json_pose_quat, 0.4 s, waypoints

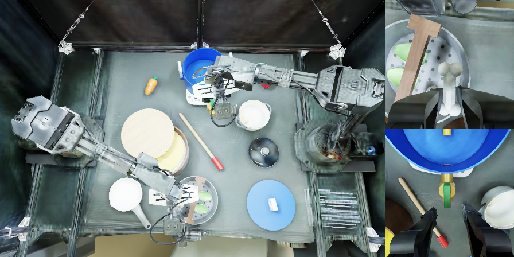R 141 -54 138, -1 -2 -100, 20 -98 2, 36. L -198 64 72, -15 -9 -99, -9 99 -7, 14. Camera -211 12 924, 29 1 -96, 2 -100 0
{"right": {"position": [0.141, -0.054, 0.138], "rotation": [0.011, 0.995, 0.102, -0.007], "gripper": 0.036}, "left": {"position": [-0.198, 0.064, 0.072], "rotation": [0.076, 0.041, -0.995, 0.040], "gripper": 0.014}}

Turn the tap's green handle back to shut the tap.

{"right": {"position": [0.141, -0.055, 0.142], "rotation": [0.006, 0.995, 0.101, -0.004]}, "left": {"position": [-0.196, 0.058, 0.093], "rotation": [0.082, 0.049, -0.994, 0.054], "gripper": 0.000}}
